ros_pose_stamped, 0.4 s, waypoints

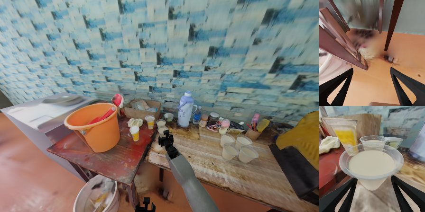R 715 18 42, 95 21 -22, 22 -98 1, 80. L 376 162 -301, 79 10 -61, 1 -99 -14, 90. Base. Camera 148 60 657, 88 0 -48, 0 -100 0
right_pose: {position: {x: 0.7154, y: 0.0181, z: 0.0416}, orientation: {x: -0.777, y: -0.089, z: -0.619, w: 0.066}}
right_gripper: {position: 0.0798}
left_pose: {position: {x: 0.3758, y: 0.1617, z: -0.3011}, orientation: {x: -0.897, y: 0.024, z: -0.437, w: 0.066}}
left_gripper: {position: 0.0895}
base: {forward: 0.0000, left: 0.0000, turn_left: 0.000}

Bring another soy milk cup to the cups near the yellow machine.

right_pose: {position: {x: 0.7235, y: 0.0241, z: 0.0419}, orientation: {x: -0.779, y: -0.087, z: -0.617, w: 0.071}}
right_gripper: {position: 0.0742}
left_pose: {position: {x: 0.3757, y: 0.1617, z: -0.3011}, orientation: {x: -0.897, y: 0.024, z: -0.437, w: 0.066}}
